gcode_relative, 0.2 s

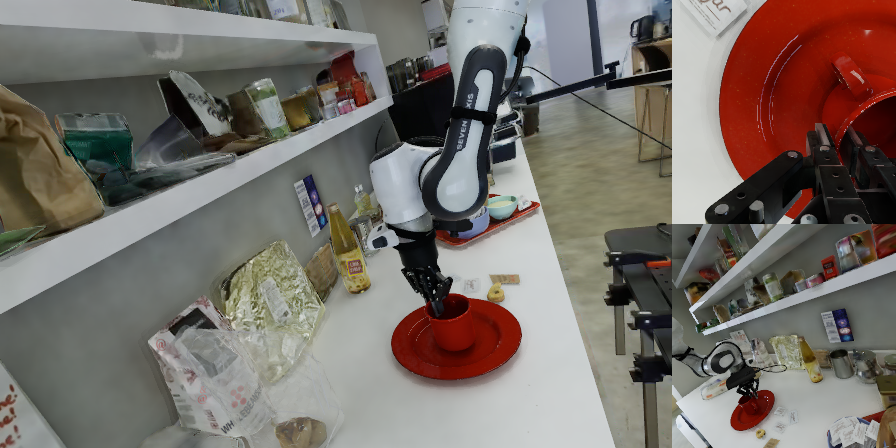R 541 59 75, -2 -2 -100, -81 59 1, 10. Camera 332 716 525, 47 -83 -29, -87 -38 -31

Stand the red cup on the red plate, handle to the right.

G91 G1 X-0.2 Y-0.3 Z-2.1 A-0.2 B0.1 C0.1 S0.0
